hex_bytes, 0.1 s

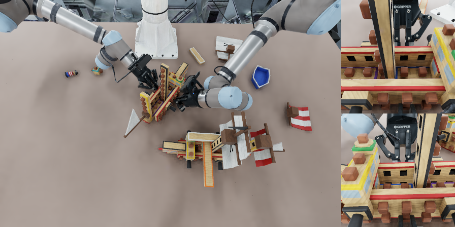R -37 682 453, 66 62 -42, -54 1 -84, 13. L 65 681 389, -56 74 37, 54 -1 84, 13. Camera 704, 4 91 42, 100 -5 0

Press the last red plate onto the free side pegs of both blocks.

800800800800800800FFF80A804809800800800FED
